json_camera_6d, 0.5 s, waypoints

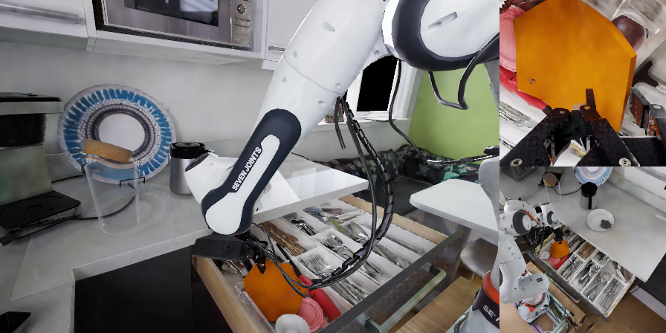R 16 277 663, 38 84 38, -83 13 55, 40. Camera 378, 4 -95 -30
{"arm": {"position": [0.016, 0.277, 0.663], "rotation": [-0.411, 0.524, -0.746, -0.827, 0.130, 0.548], "gripper": 0.040}}

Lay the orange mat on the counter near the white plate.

{"arm": {"position": [0.009, 0.284, 0.672], "rotation": [-0.412, 0.533, -0.739, -0.832, 0.111, 0.544], "gripper": 0.040}}
